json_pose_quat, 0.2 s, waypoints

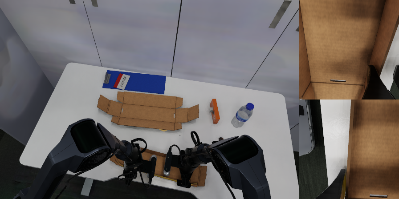R 257 -110 14, -2 8 -100, 100 2 -2, 94. L 215 102 31, -1 11 -99, -100 -4 0, 28. Camera 17 -16 958, 51 10 -85, 19 -98 0
{"right": {"position": [0.257, -0.110, 0.014], "rotation": [0.033, -0.701, -0.712, -0.022], "gripper": 0.094}, "left": {"position": [0.215, 0.102, 0.031], "rotation": [0.038, -0.720, 0.692, 0.042], "gripper": 0.028}}

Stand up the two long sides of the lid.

{"right": {"position": [0.261, -0.108, 0.016], "rotation": [0.033, -0.702, -0.711, -0.029], "gripper": 0.093}, "left": {"position": [0.217, 0.100, 0.034], "rotation": [0.039, -0.712, 0.700, 0.041]}}
